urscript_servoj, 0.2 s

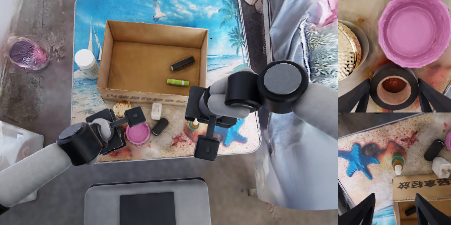R joints -59 62 -73 -114 -37 -27 -64, 349 -158 171, 0 0 -100, 26 97 0, 49. L joints -17 40 -56 -118 -8 70 -36, 342 72 23, 6 -17 -98, -94 -34 0, 58. Camera 222 -35 737, 24 -7 -97, -7 -100 5
servoj([-1.0216, 1.0819, -1.2753, -1.9872, -0.6382, -0.4781, -1.1220]) # right
rq_move(116) # right
servoj([-0.3035, 0.7009, -0.9819, -2.0681, -0.1447, 1.2198, -0.6315]) # left
rq_move(90) # left

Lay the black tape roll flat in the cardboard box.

rq_move(112) # right
servoj([-0.3319, 0.7260, -0.9811, -2.1302, -0.1267, 1.2651, -0.6469]) # left
rq_move(115) # left
